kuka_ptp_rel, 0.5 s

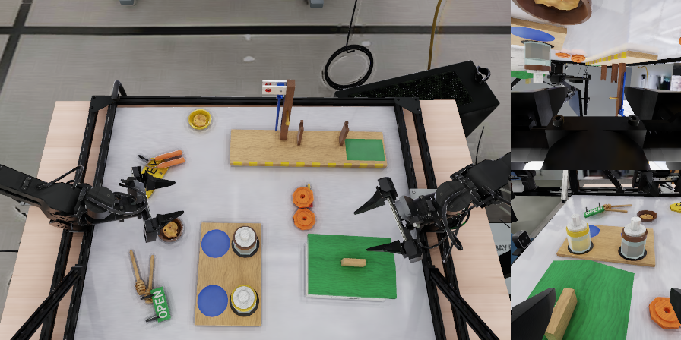R joints 30 22 23 -27 15 10, -74 -236 188, -21 89 -41, 98 20 -5, 80. L joints -11 41 0 20 -29 -14, 30 199 103, 31 -90 -31, 94 34 -6, 80. Camera -314 8 1000, 43 -1 -90, 0 -100 1

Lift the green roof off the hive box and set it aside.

R: PTP_REL {A1 3.64, A2 28.94, A3 23.67, A4 -22.28, A5 -2.76, A6 15.08}
